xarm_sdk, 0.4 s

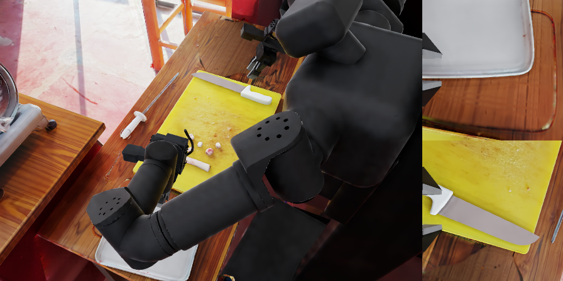R 332 -356 116, 38 21 -90, 50 -87 1, 37. L 319 227 54, -3 34 -94, 29 -90 -33, 28. Camera -48 545 993, 31 -50 -81, -85 -53 1
right.set_servo_cartesian([331.6, -355.8, 116.1, 179.6, -25.6, 30.1])
right.set_gripper_position(292)
left.set_servo_cartesian([318.5, 226.6, 54.1, -160.4, -4.2, 16.3])
left.set_gripper_position(226)

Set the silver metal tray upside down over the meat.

right.set_servo_cartesian([328.4, -368.0, 116.9, 179.6, -25.8, 29.4])
right.set_gripper_position(302)
left.set_servo_cartesian([316.1, 226.3, 44.6, -160.1, -3.6, 16.5])
left.set_gripper_position(215)
